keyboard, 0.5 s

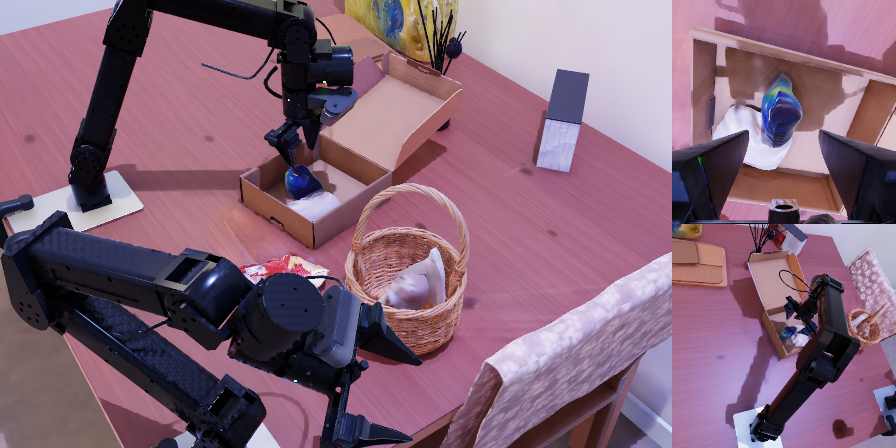R 74 655 495, 89 46 -8, 18 -19 97, 88. L -63 757 1099, 0 100 3, 53 -2 85, 61. Camera 854, 0 64 77, 100 0 0

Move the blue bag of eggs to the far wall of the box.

L> f5
